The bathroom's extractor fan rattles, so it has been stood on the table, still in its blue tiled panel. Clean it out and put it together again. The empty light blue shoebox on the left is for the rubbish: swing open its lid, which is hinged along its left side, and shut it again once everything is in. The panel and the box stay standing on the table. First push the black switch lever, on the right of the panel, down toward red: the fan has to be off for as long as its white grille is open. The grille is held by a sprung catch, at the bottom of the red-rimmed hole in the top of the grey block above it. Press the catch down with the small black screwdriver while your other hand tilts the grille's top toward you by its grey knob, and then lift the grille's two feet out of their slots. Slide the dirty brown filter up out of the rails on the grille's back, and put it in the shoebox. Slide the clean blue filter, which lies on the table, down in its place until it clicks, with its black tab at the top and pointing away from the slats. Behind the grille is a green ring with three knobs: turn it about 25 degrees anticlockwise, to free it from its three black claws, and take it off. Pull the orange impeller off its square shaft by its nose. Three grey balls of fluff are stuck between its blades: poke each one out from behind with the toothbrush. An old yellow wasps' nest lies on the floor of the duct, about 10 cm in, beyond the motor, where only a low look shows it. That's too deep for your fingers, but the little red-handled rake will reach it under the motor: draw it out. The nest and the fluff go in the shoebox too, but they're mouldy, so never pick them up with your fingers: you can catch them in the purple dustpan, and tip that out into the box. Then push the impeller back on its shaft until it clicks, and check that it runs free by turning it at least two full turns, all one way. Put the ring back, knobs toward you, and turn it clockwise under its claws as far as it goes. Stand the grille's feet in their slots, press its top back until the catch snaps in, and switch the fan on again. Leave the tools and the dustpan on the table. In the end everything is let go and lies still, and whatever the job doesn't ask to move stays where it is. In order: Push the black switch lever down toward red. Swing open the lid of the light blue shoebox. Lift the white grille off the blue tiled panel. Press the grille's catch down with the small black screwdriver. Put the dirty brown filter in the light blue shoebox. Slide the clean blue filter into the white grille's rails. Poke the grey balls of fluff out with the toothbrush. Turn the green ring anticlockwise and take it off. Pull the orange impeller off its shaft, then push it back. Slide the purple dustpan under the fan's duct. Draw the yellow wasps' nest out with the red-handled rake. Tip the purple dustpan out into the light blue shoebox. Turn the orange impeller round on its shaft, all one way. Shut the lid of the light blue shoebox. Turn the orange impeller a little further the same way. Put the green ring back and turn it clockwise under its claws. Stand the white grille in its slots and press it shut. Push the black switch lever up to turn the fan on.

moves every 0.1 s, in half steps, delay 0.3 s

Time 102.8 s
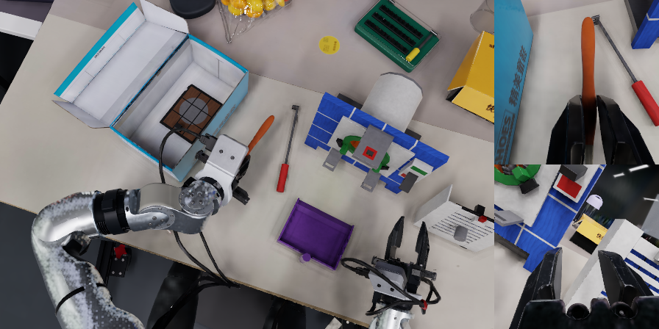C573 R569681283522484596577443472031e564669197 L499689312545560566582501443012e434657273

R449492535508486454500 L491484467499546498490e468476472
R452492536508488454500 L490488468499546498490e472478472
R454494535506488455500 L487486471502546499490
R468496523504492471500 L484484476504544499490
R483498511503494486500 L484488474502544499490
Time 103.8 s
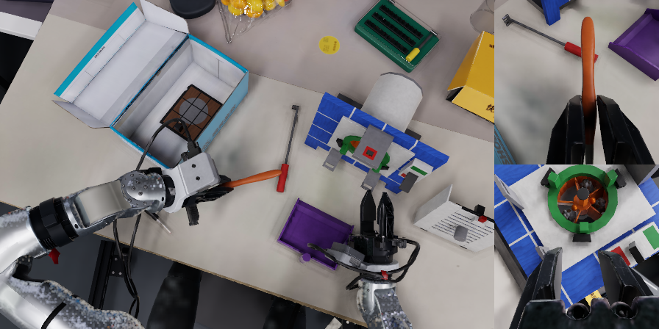C573 R555680294498472596544413476031e563674208 L493685297577560521527499404012e421644262

R493490503 L473498480498534501490
R493490503 L478500483498528501490
R494490502 L484502491498516501490
R494490502 L486502492498512501490
R493490503 L486502492498510501490
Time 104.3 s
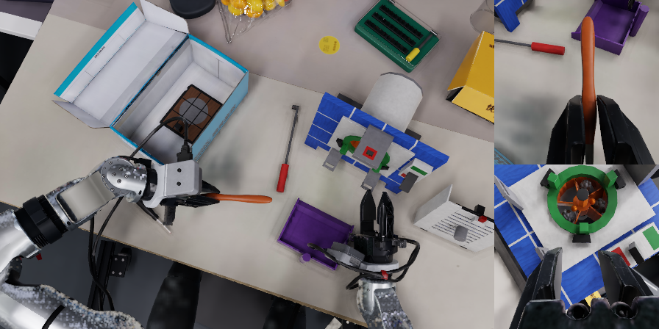C573 R555680294497472596544413476031e563674208 L488683291580560497496500400012e420642260

R493490503 L484502491498512501490
R494490502 L484502491498514501490
R494490502 L484500493498514501490
R494490502 L488502496498508501490
R495490504 L494500500
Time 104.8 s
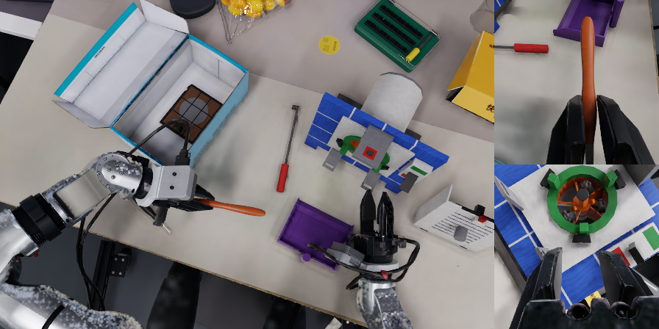C573 R555680294497472596544413476031e563674208 L486683288579561487484501401012e420642260

R494492502 L496500501
R494492502 L497500503
R494490502 L497500503
R495490504 L497500503
R495492504 L497500503
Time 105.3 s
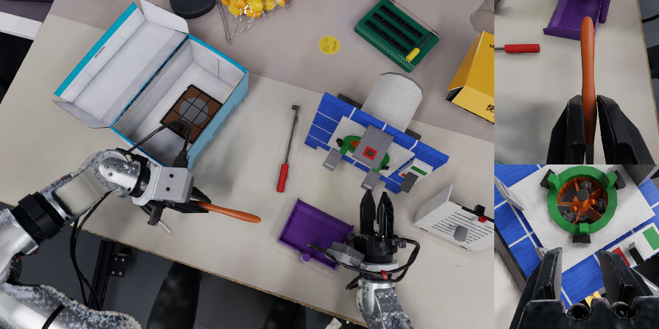C573 R555680294497472596544414476031e563674208 L485683287577561483478501403012e420642260

R494492502 L497500503
R494492502 L497500503
R493490503 L497500503
R493490503
R493490503
R493490503
R494492502
R495492504
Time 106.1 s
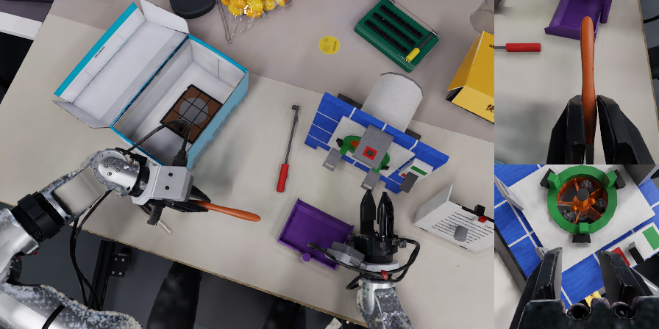C573 R555680294497472596544414476031e563674208 L484683287578561483478500402012e420642260

R497494503
R497494503
R496496501
R496494501
R496494501
R496494501
R496494501
R496494501
R496496501
R499496503
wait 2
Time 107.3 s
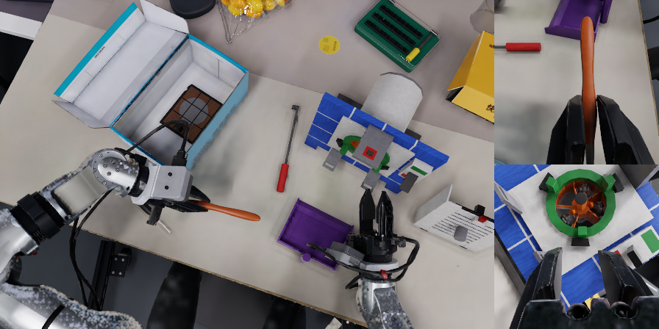C573 R554679294497471596544414475031e563674208 L484683287578561483479500402012e420642260

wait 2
R500500506
R500498511497502499500
R500498511
R501498513
R501494514
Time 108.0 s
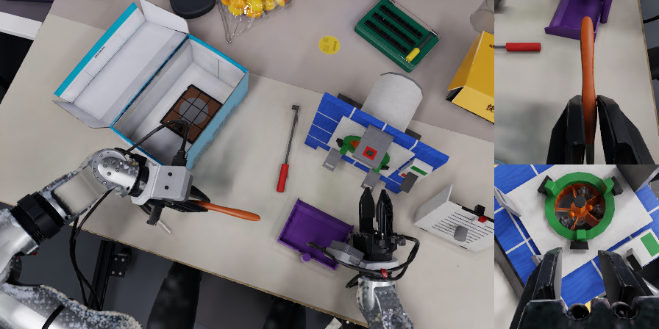C573 R554679295496470595544414475031e563674209 L484683287578561483479500402012e420642260

R502496512
R504500511
R503498514
R502498512
R502498512
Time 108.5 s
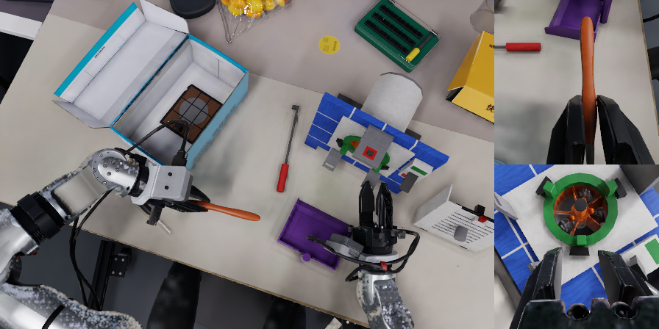C573 R554678297496471596543413476031e563674210 L484683287578561483479500402012e420642260

R501498514501504502500
R502498512
R502498512
R503496514
R503496514
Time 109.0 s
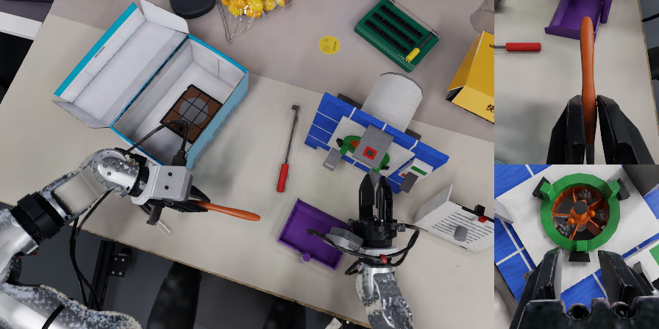C573 R554677300497471596543413475031e563674213 L484683287578561483479500402012e420642260

R503498514
R501498514
R501498513
R500500506
hold
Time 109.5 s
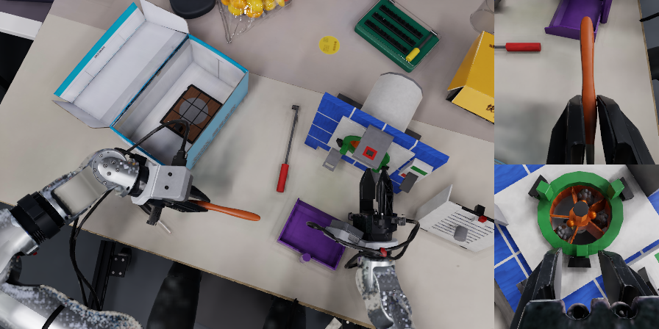C573 R554676303497471596543413475031e562674215 L484683287578561483479500402012e420642260

R501500502499500503470
R501498502500500500470
R501498502501500502484
R501500502500500500493
R501500502500500500493
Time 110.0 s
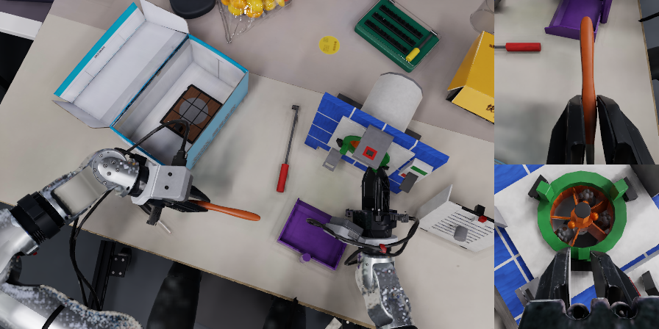C573 R554676304498471596543413475013e562675216 L484683287578561483479500402012e420642260

R501500502500500500493
R500496500495500493493
R502494499490502487493
R502492499488502479493
R503494501488502479493
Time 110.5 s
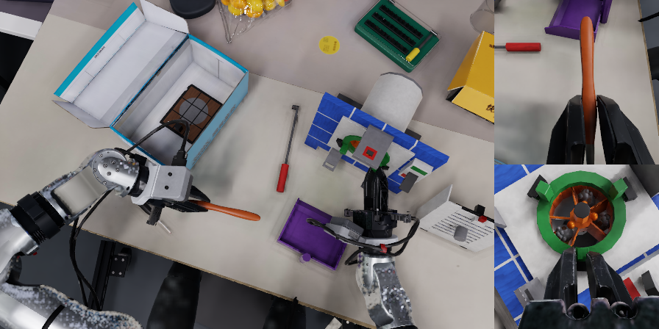C573 R554676304497471596543413475009e562674216 L484683287578561483479500402012e420642260

R503492501489500476493
R503492501489500476493
R503492501487502477493
R502492499488502479493
R502492499488502479493
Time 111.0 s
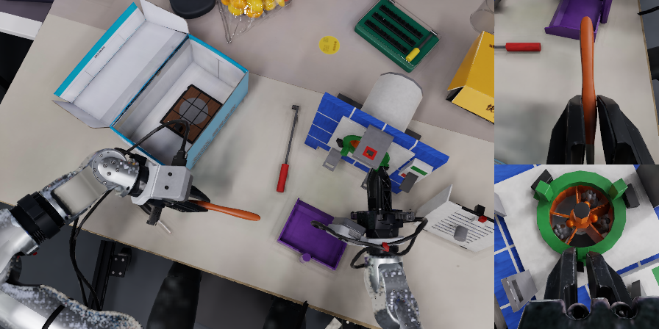C573 R554675304494480598530406483009e565670214 L484683287578561483479500402012e420642260

R503492501489502476493
R501492502489502476493
R501492502489500476493
R499494498488500481493
R496496495492500486493
